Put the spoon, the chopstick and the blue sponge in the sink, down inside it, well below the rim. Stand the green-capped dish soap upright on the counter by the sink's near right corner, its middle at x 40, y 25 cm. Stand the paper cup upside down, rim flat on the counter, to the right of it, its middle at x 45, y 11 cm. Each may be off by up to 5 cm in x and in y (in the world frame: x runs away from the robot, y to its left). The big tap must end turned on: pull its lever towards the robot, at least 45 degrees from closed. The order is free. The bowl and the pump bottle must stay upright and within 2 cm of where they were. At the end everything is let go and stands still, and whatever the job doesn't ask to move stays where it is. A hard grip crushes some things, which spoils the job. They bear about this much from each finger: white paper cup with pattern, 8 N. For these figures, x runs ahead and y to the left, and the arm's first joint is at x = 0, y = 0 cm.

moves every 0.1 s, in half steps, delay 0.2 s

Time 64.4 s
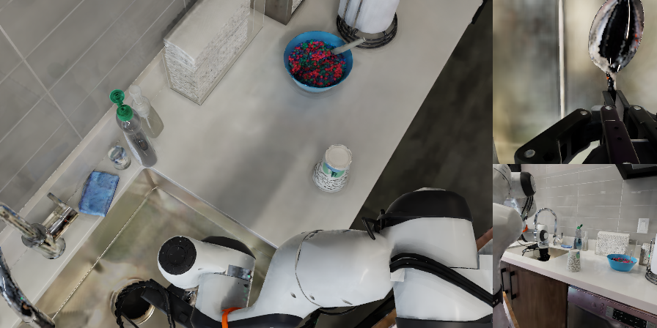C567 R470797296502600503416500555009e562660278

R482524497494498504491
R482522497494500504491
R482522497494500504491
R484522497494500504491
R484520495494500504491
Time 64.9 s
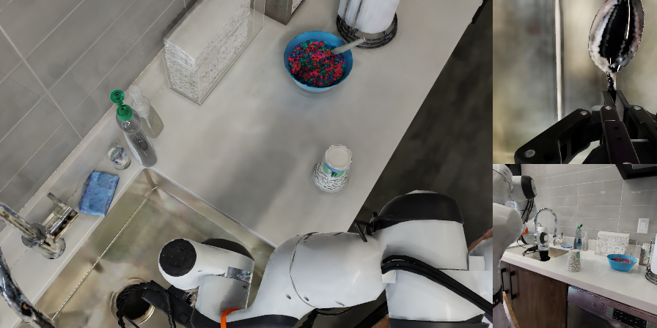C567 R470801296502600503416500554009e560663278

R484514495494500504491
R484508495494500504491
R484502497494500504491
R484500497494500504491
R488500499494500504491
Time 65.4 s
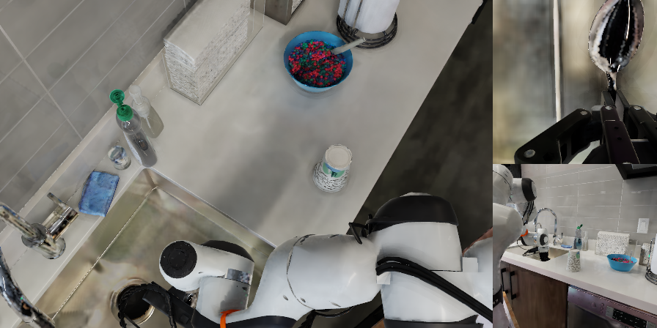C567 R470803296501600503416500554009e559665278

R492502499
R496502500
hold
hold
hold
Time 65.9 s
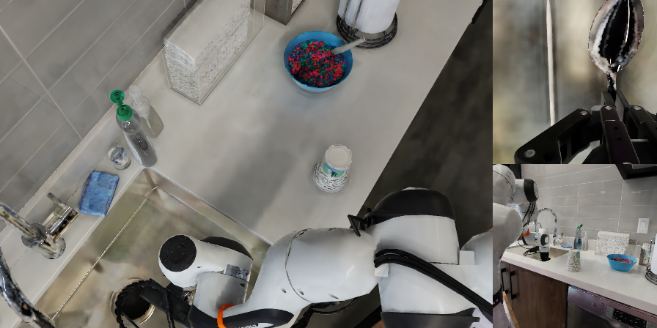C567 R468803296500600500416500555009e559665280

hold
hold
hold
R502500500502500498540
R502500500502500498540
R502500500502500498540
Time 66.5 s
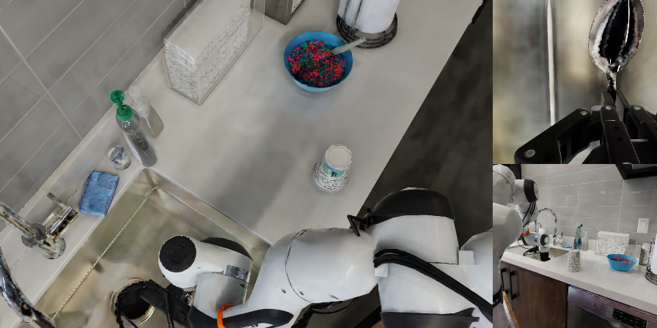C567 R468804295500600499416500554009e559665280

R502500500502500498540
R502500502502500498533
R502500502502500498524
R502500504502500498516
R502498504502500498507
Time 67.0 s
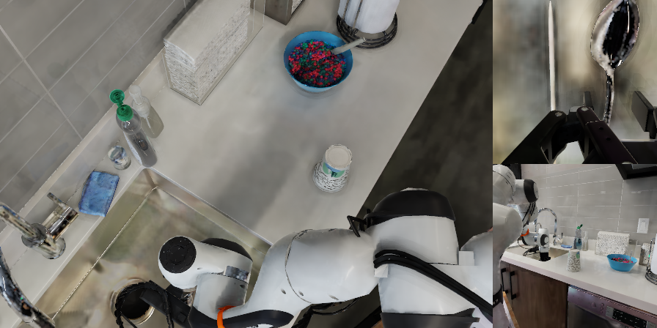C567 R468804295500600500416500554053e559665280

hold
hold
hold
hold
hold
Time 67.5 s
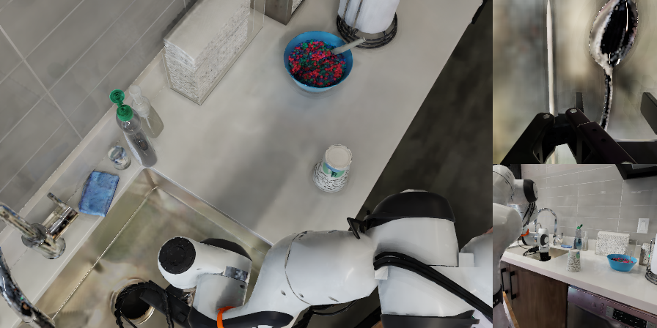C567 R468804295500600500416500554061e559666280

hold
hold
R502468502
R504436502
R506390504
R510354503
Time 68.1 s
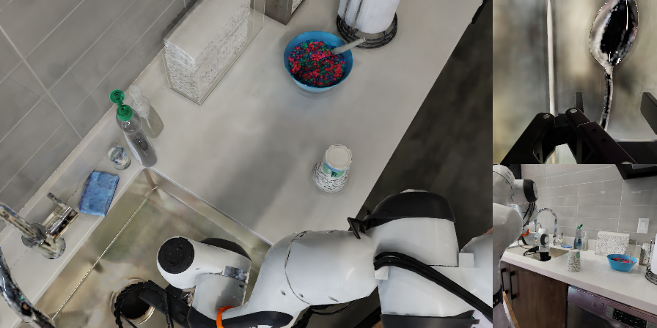C567 R468802296500600501416500554061e560663279

R516332503
R524326504
R529332512500494500500
R529340518504488500500
R524348530506478500500
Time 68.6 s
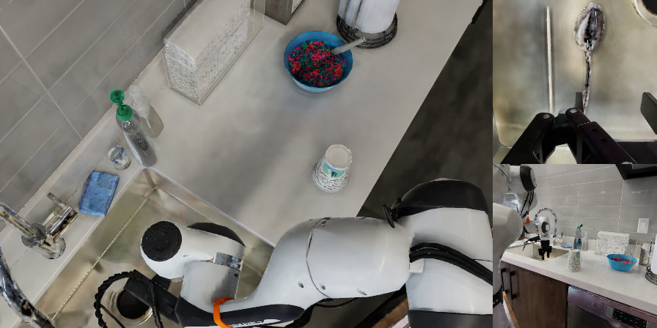C567 R464777298500600501416499554061e566653280

R517354537508470501500
R508362549512460501500
R498368558514452501500
R487382561516448501500
R481392565516446501500
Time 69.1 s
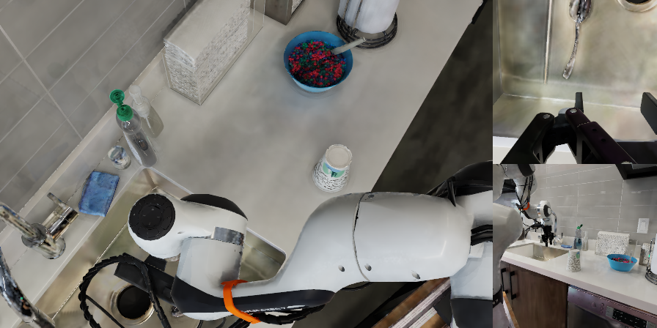C567 R464746307498600510408495539061e576641281

R479402567516446501500
R477406568516444501500
R475408568518444501500
R475406568518444501500
R475406568518444499500
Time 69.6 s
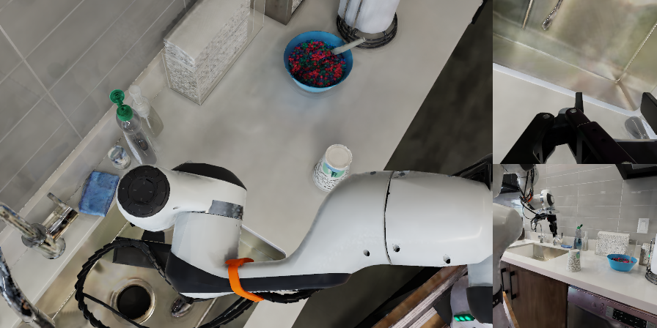C567 R460728319493598520401491510061e580638283

R475406566518444499500
R475414568516444499500
R473420570516444499500
R473434572516446499500
R469444572516448501500
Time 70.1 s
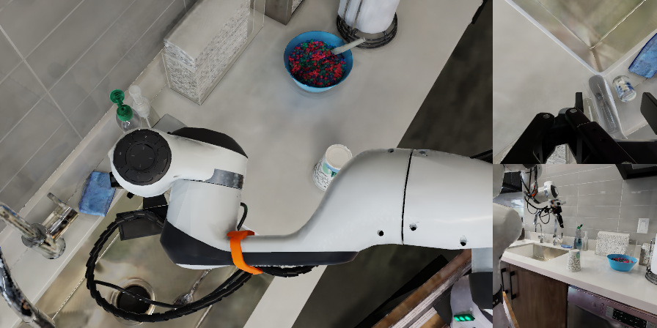C567 R454709334484594529404491474061e581636287

R462456573516450503500
R457464573516450505500
R462480551512462505500
R460490549512464505500
R461494543510466505500
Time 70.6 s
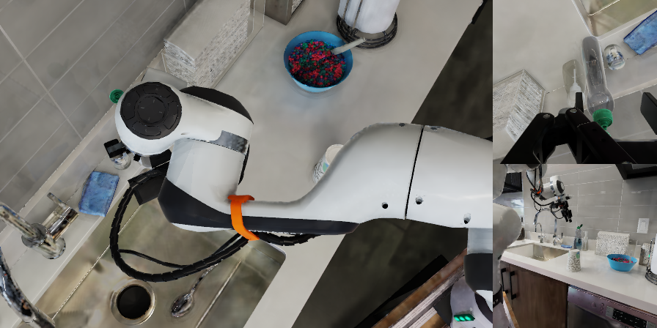C567 R451700348476591533414496450060e581637291

R461496543510466505500
R465496536508472505500
R468498530506476504500
R468498524504478504500
R468500520504480506500
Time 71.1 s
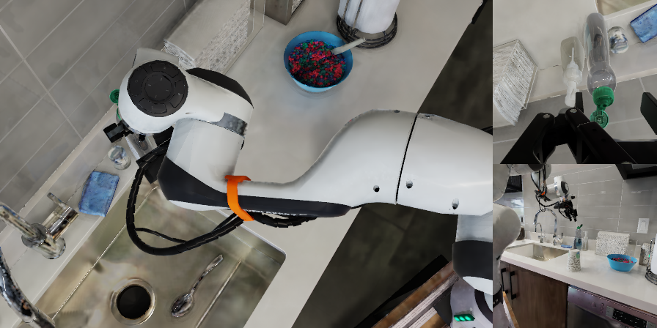C567 R448699356472590535421499439060e580638293

R469500518504480506500
R471502518502482506500e496510526
R473500516502482506500e496510526
R472498520502482506500
R477498518504484506500
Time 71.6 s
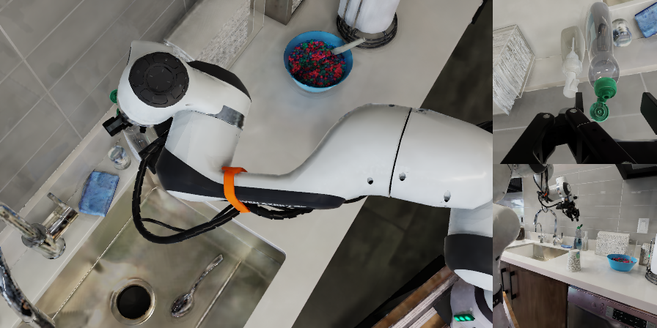C567 R446699360470589534426501433060e579640296

R477498510504486506500
R480500505502488504500
R480500501502490504500
R482498501502490504500
R484498501502490504500
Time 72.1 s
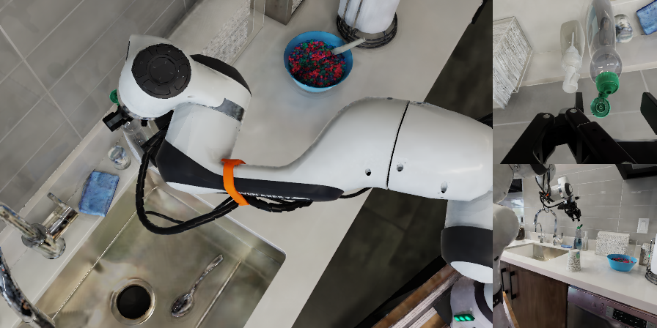C567 R445699362468588534428501431060e579641298

R488500503502492504500
R492500503
R496500502
hold
hold
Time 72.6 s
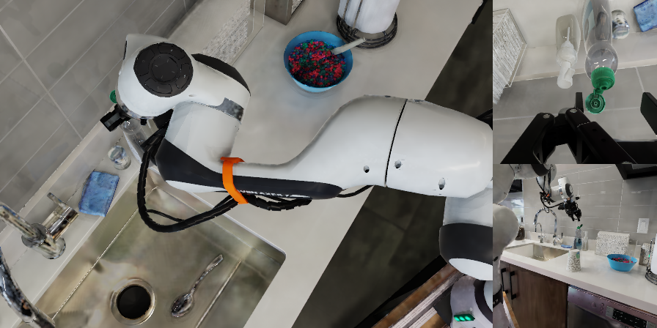C567 R443699362465588534431500428060e578641298

hold
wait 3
R493522508
R485542517
R476558522
R474560526
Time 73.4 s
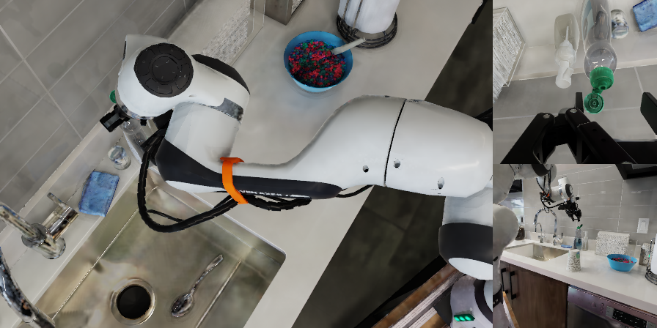C567 R442700362465588533431500428060e577643299

R472552524
R479532516
R481522513
R483516509
R483516509
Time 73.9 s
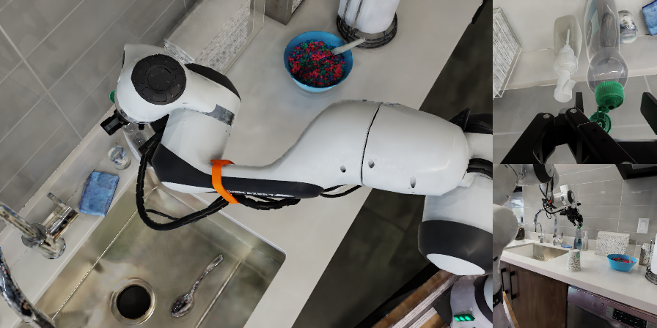C567 R439710366466588534431501428060e574647301

R485516509
R485518507
R485518507
R485518507
R488514505
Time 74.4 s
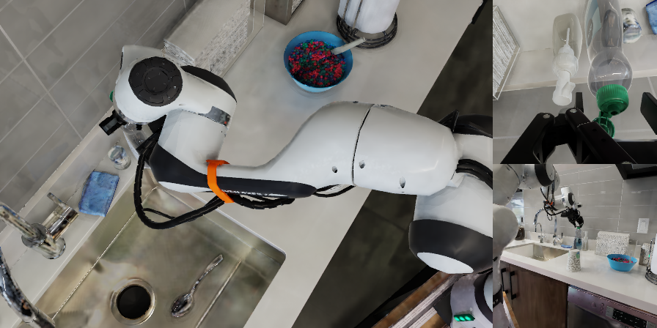C567 R438713367466587534431501428060e572650302

R490508503
R492504499
R492500497
R494500498
R494500498
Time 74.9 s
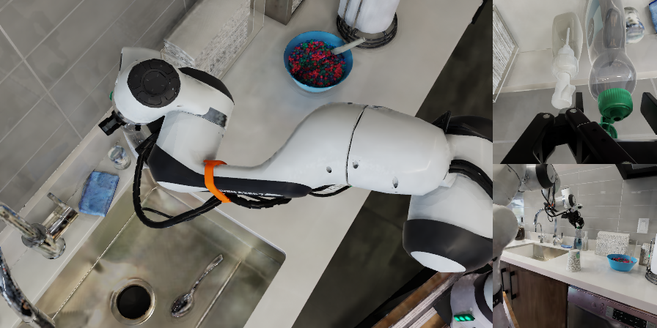C567 R437715368466587535431501428060e571651303

R496502498
hold
hold
hold
hold
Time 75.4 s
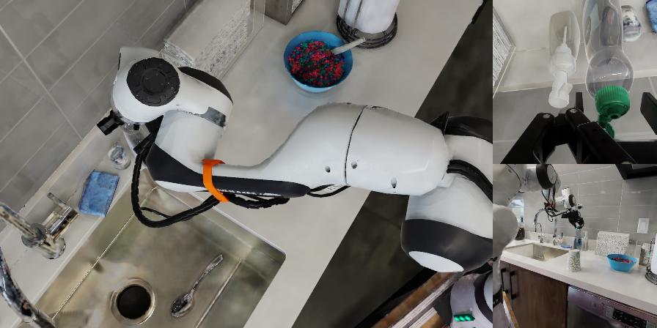C567 R436715368465587534431500428060e570652303

hold
R502500500500500500460
R502500500500500500460
R502500498500500500460
R502500498500500500460
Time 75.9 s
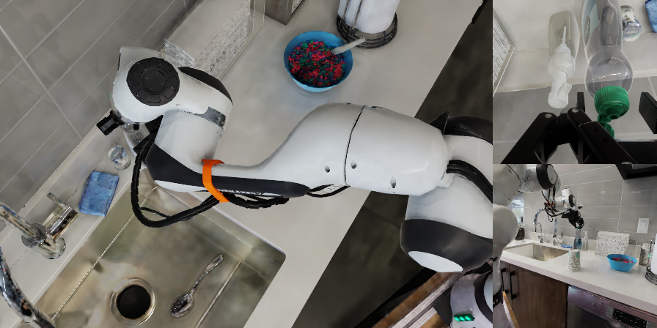C567 R436715368465587534431500428048e570652303

R502500498500500500461
R502500498500500500467
R502500498500500500468
R502500498500500500468
hold
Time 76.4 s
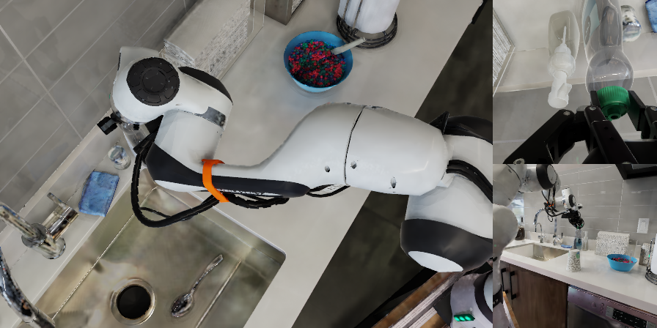C567 R436715368465587534431500428033e571652303

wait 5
R504480496
R508460497
R510440495
R513422493
R514428495
R510444497
R508462499
R504474500
R504480500
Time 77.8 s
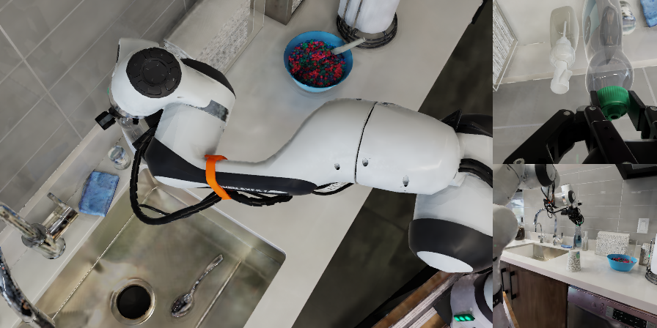C567 R437707367464587533431499428033e572650302

R504478500
R502478500
R502480500
R500486502
R500496502
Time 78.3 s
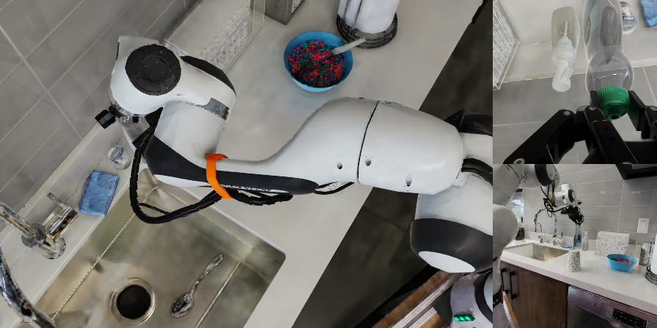C567 R437706367465587533431500428033e572649302

hold
R498504502
R498504502
R498504502
R498504502
R498504502
R498504502
R498504502
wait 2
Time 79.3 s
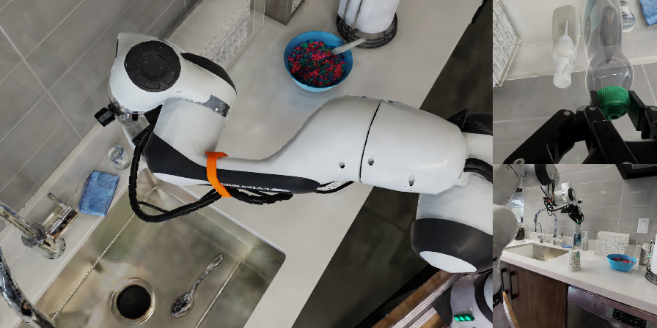C567 R438705367465588533431500428033e573649302

hold
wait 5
R519498491500504500490
R542498481
R568498471500508500490
R593498461498512500490
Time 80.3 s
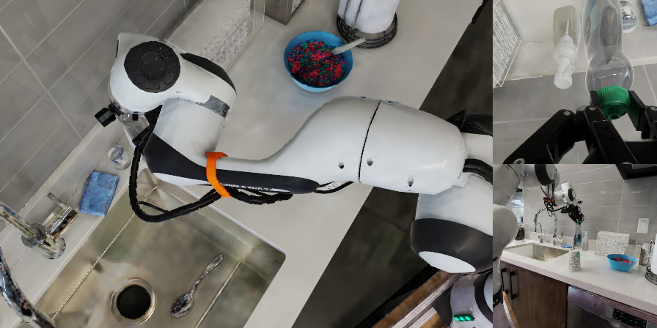C567 R438705367465587534431500428033e573648301

R614496454498514500490
R624496449500514500490
R630498445500514500490
R633502444500512500490
R633504442500512500490
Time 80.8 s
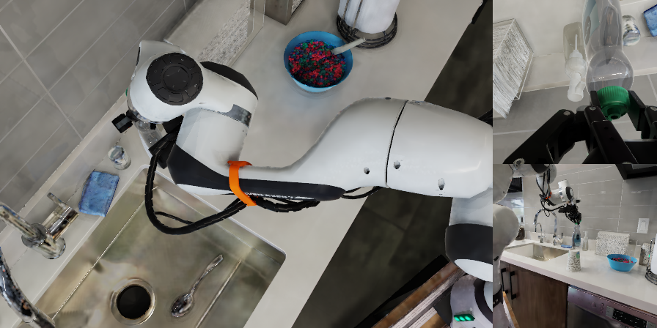C567 R448704363467587536427500432033e581639297

R631504443500512500490
R629504443500512500490
R625502443500512502490
R623500443500510502490
R621500443500510504490
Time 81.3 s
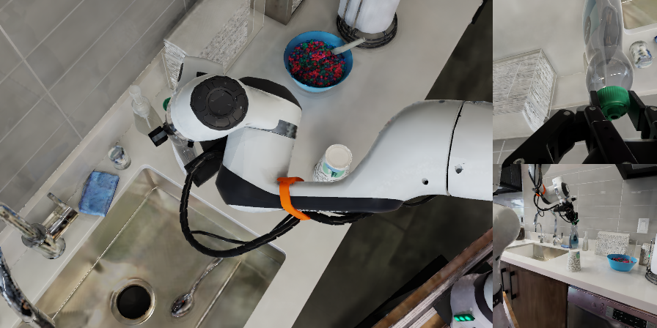C567 R468704356471588538421501438033e597627292

R620500445500510504490
R620498445502510504490
R618498445502510504490
R618498445502510504490
R616498444502510504490
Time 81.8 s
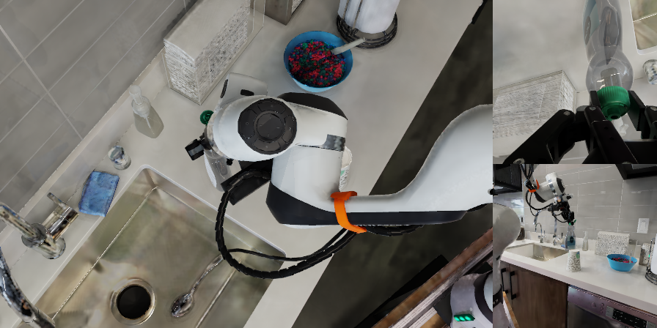C567 R484704349474588539418501443033e611621289

R616498444502510502490
R618496445502510502490
R618496445502510500490
R620494447504510500490
R620494449504510500490
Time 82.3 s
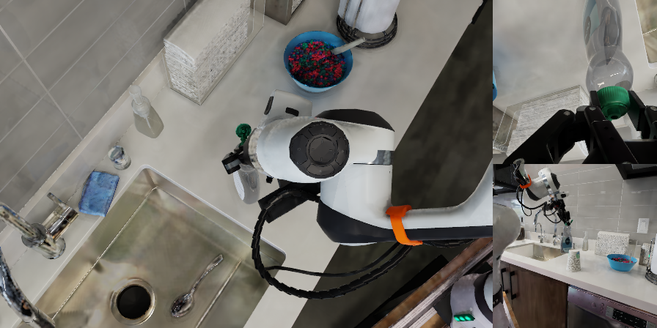C567 R500705342475588540414499449033e628618286

R614500454506510500490
R605504460506510500490e601510459
R580504472506508500490e577510464
R565514483508508501490
R553522488506508500490
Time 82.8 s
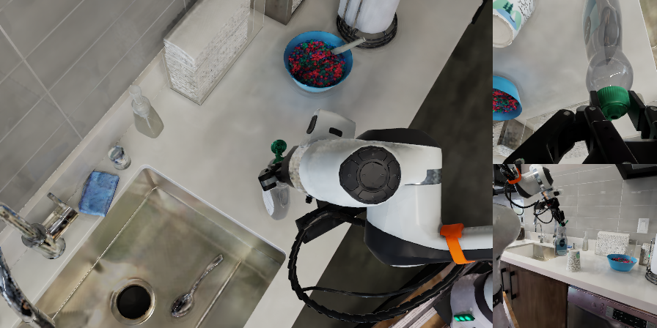C567 R516705334477589540412498453033e643618283

R547526491506506500490
R538522495508504501490
R528518496508504501490
R520514497508502503490
R516514499508502505490
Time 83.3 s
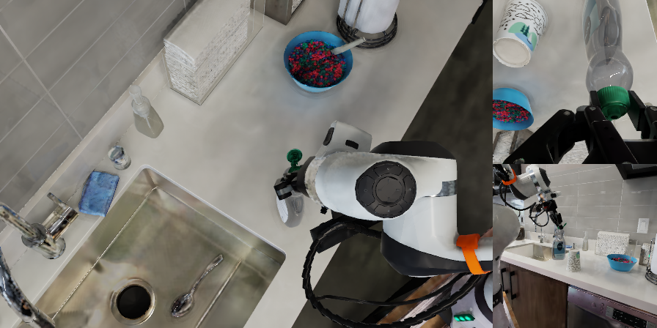C567 R523710332480589540410500455033e647618281

R514514501508500505490
R514516501508500505490
R512514501508502503490
R510510501508502503490
R508504503508502503490
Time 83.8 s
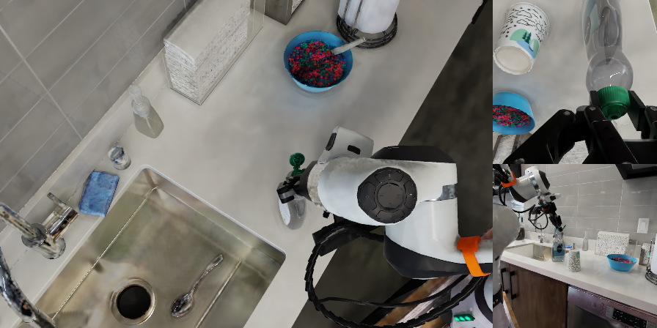C567 R524713332480589540410500456033e647618281

R506502502508500503490
R506502504508500503490
R506502502508500503490
R508502503508500503490
R508502501506500502490
R506500500
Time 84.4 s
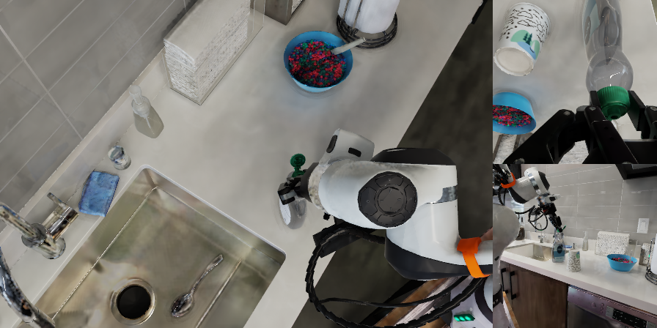C567 R524714332479589542410500456033e647618280

R506496500
R506496500
R504496500
R502496500
hold
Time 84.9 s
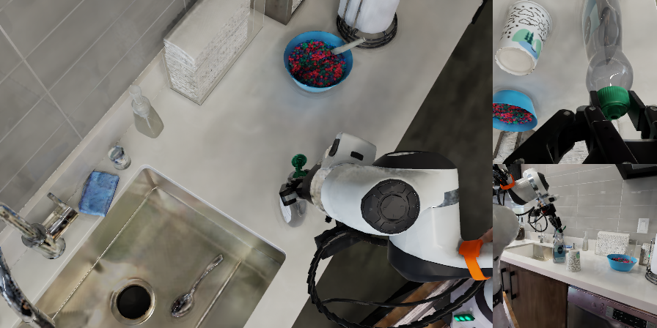C567 R525714332479587544410500456033e648618279

hold
hold
hold
hold
R500500500500500500540
R500500500500500500540
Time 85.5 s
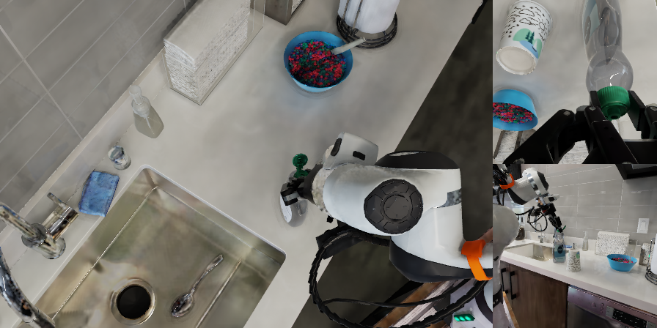C567 R525714332478587544410500456033e649618279

R500500500500500500540
R500504500498500500540
R502510498498500498539
R502512498498500498530
R502512498498500498521
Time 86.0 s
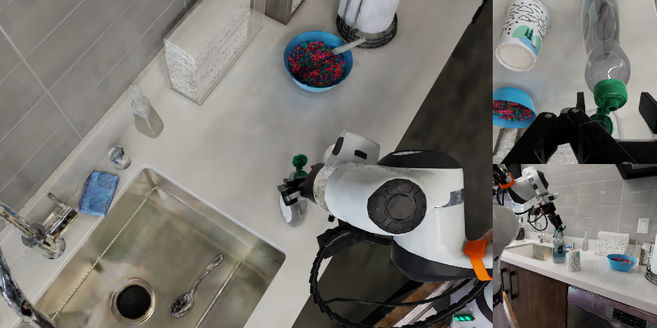C567 R525712332477587544410499456062e649619279

R502512498498500498513
R500510500
R498508500
R498504500
hold
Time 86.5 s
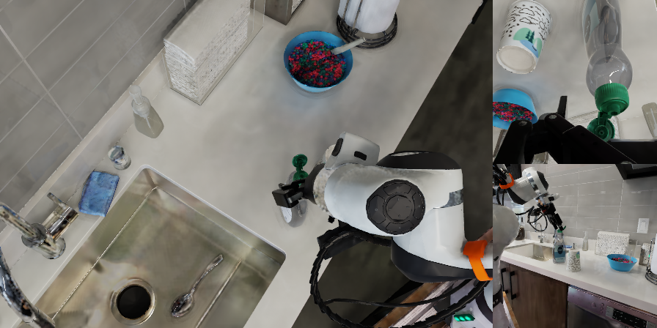C567 R525714332478587544410500456087e649619279

hold
hold
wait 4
R500470494
R503442490
R503428488
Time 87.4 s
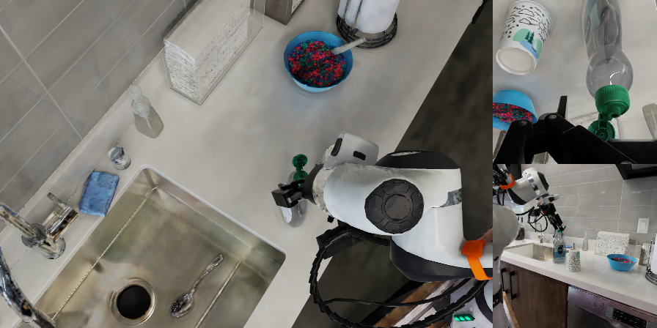C567 R525714332478587543410499456087e649619279

R509426489
R503436490500502498500
R496446494498504498500
R480462499496506500500
R468474504496508500500
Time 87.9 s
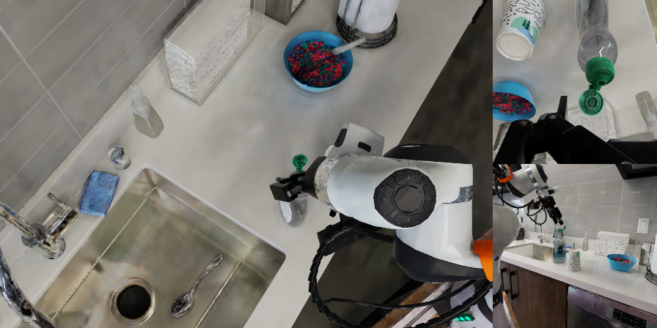C567 R523703331476587543410496457087e652619279

R445486510494512502500
R427494515492516503500
R412498520490518505500
R402500521489520509500
R396502522489520511500
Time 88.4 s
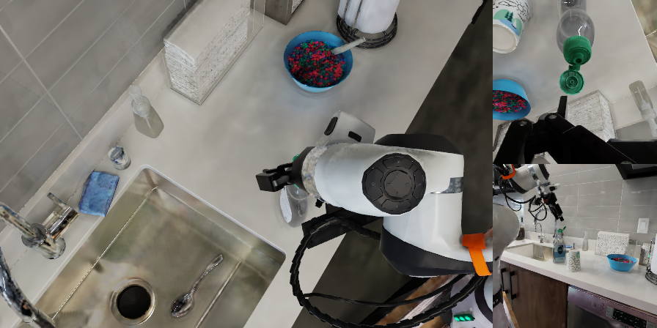C567 R516698332474587541408491462087e647618280

R394504524491520511500
R394508522491520513500
R392510520489520513500
R395516516489520513500
R395522516489520515500
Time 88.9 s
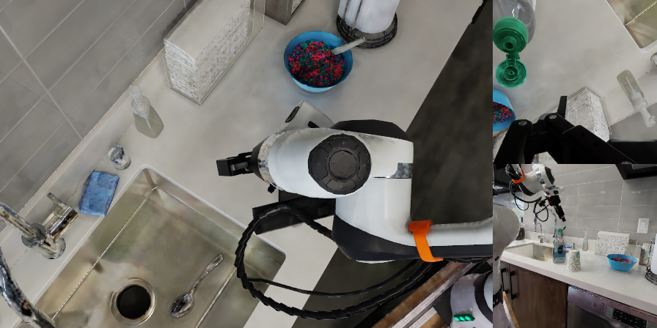C567 R499699336471588539406481473087e631617283

R397530512489522515500
R399536509489522515500
R403542505489522515500
R404544501489520515500
R408550495489520515500
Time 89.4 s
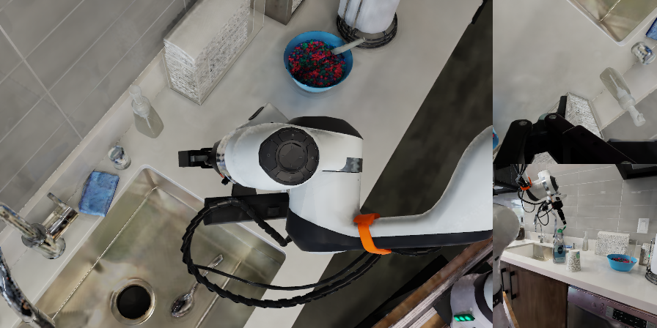C567 R482703338467587537406470485087e615620287

R409554489489520515500
R413558484489520515500
R413560480489518513500
R415562480489518513500
R417562480489518513500
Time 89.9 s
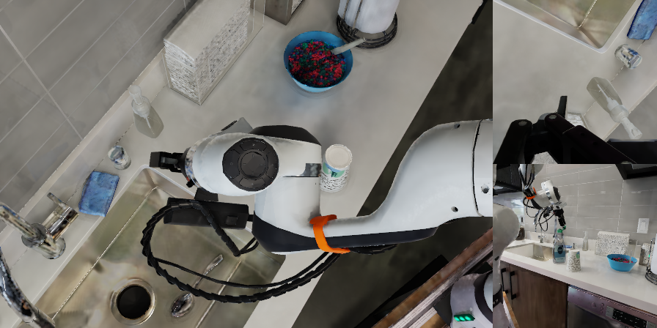C567 R466715337462586534408460500087e600625290

R417564480491518515500
R417564480491518515500
R417564482491518515500
R417562484493518514500
R417562486493520514500
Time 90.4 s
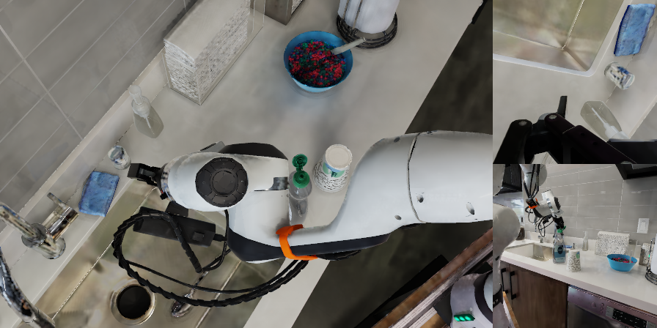C567 R454726334459585532413453512087e588632291

R417562486493520516500
R417564486493518516500e429568505
R417564488493518516500e432574503
R418566494493518516500
R418568498493518516500
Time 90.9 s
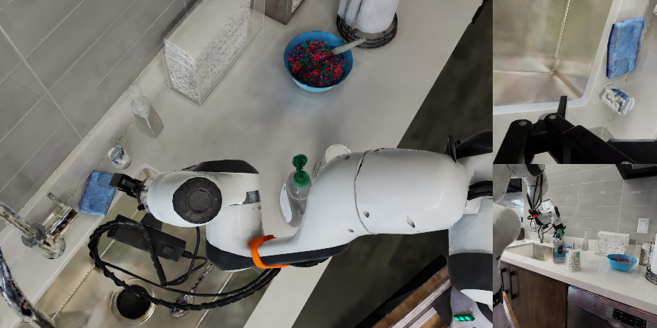C567 R442738332455583532419447525087e576642291

R438548499497514512500
R444546504497512512500
R450540504497512512500
R451538506497512510500
R462528503497510508500
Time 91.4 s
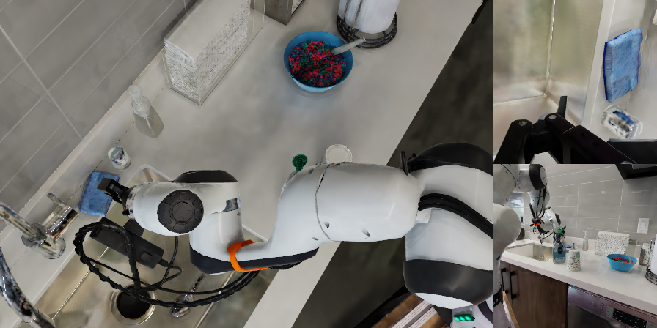C567 R431749332452581532426442534087e567653292

R466526501497508508500
R470522500497508508500
R474520500498508506500
R476520498496506506500
R478518498496506506500
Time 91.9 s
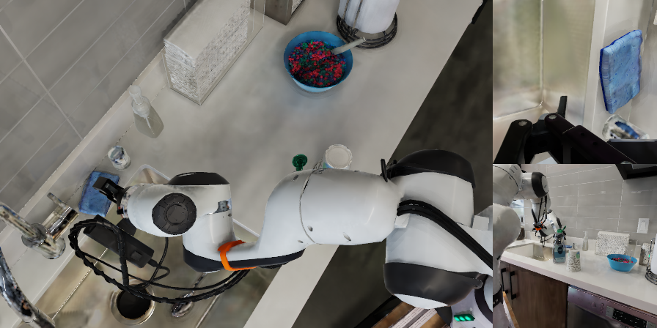C567 R426754335450580533430440539087e563660293

R478518498496506506500
R480518501496506504500
R480516501498506504500
R484512497498504504500
R488508497
